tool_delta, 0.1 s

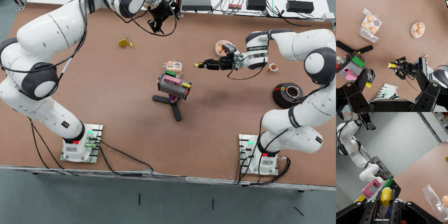R 188 1016 663, -99 -1 -13, -10 64 76, 22. L 21 804 736, 41 90 11, 75 -40 52, 88. Camera 1276, 1 93 36, 100 -1 0

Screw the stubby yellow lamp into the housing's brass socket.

R456486478508493490478 L490495502507506526499
